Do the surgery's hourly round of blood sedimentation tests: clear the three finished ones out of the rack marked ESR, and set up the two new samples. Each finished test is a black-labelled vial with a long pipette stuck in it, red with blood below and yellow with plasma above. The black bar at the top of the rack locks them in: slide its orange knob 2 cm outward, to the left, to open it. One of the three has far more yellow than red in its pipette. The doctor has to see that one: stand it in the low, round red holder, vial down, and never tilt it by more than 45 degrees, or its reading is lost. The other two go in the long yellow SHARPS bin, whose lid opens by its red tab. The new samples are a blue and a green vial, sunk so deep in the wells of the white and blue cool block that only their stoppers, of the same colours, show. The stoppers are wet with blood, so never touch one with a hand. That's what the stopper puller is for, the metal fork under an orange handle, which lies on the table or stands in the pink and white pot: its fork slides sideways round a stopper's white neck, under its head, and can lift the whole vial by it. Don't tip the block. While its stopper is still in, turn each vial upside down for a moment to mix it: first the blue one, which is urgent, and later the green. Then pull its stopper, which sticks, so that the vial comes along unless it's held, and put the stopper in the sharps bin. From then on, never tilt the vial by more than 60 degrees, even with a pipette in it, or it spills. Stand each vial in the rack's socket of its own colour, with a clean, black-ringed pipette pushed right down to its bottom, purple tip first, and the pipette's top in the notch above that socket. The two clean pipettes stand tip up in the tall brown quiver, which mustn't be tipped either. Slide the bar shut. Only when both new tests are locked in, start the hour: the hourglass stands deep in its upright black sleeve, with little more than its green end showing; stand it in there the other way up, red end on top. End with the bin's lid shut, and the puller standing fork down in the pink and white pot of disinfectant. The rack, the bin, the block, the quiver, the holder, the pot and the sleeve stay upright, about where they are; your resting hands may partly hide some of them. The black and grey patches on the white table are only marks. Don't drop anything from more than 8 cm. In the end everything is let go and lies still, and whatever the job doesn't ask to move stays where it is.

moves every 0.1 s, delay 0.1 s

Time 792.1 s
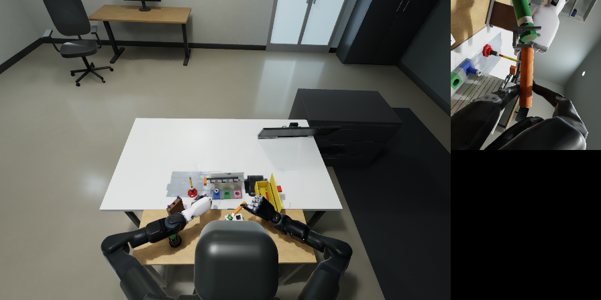C548 R518727365412518545475404489015e610730312 L471744384494557582600501506034e393723318

R499502493485499516490e491533483
R499504494484500516490
R498506493484499515490
R497503493485499515490
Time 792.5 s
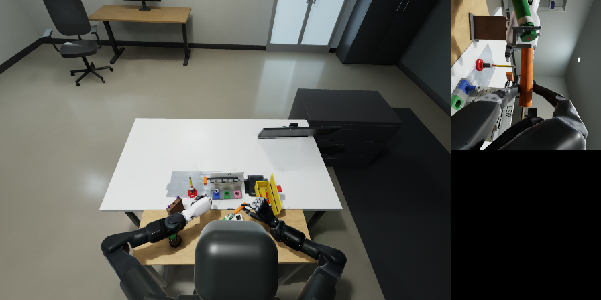C548 R518727363410507542496400508015e607740307 L471744384494557582600501506034e393723318

R498501493486499516490e487531480
R498501493486499516490e485533477
R498504495484500516490
R498504494485499515490
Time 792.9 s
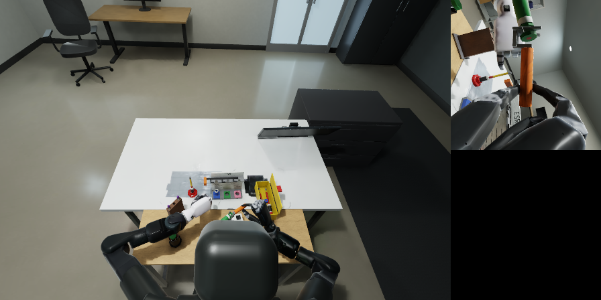C548 R518726362410494542518405525015e602749301 L471744384494557582600501506034e393723318

R497502494486499515490
R498501495486500515490e481527476
R497501494485499516490e478529473
R498502494485499517490
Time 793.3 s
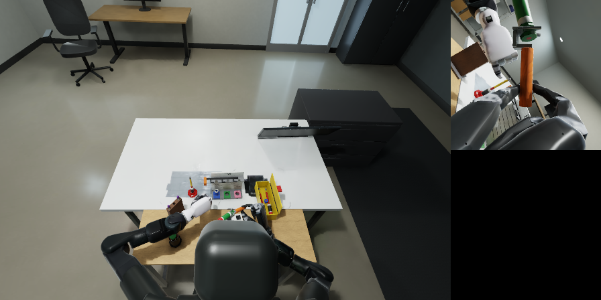C548 R517725361412483544537417541015e596757295 L471744384494557582600501506034e393723318

R497503494485499516490
R498501495486499515490
R498500495486499516490e475521475
R498500495486499516490e471522473
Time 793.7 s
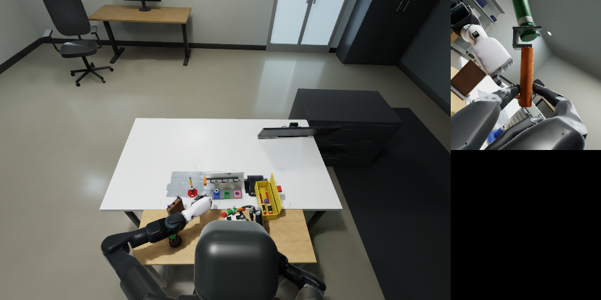C548 R517725360417474548553435555015e588765288 L471744384494557582600501506034e393723318

R497501495485500517490
R497500495486499516490
R497499495487499516490
R499498496487500516490e468514477
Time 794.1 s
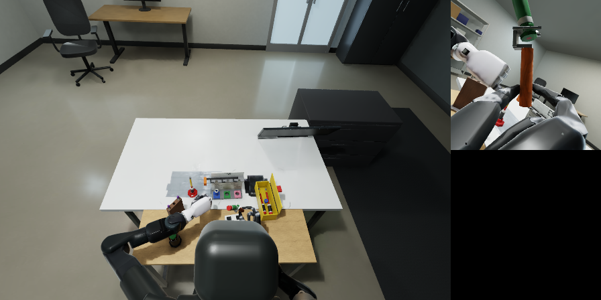C548 R516726359423466554563459566015e578771280 L471744384494557582600501506034e393723318

R499498496486500517490e464514475
R498498496486500518490
R497498496487499517490
R499497497492500511490
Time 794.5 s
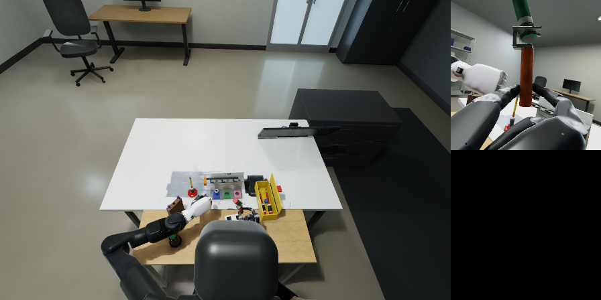C548 R516726359431461561569487571015e568775274 L471744384494557582600501506034e393723318

R500497497498500505490e488503492
R500498499
hold
R499499499
